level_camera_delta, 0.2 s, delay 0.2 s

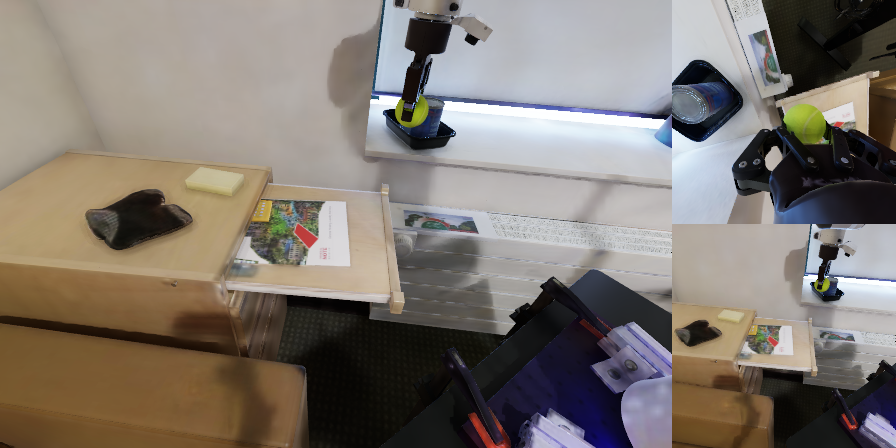R 168 216 637, -2 100 -2, -38 -2 -93, 60. Camera 407, 4 64 77, 100 -6 0

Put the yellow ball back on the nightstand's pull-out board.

R465536455502492499460
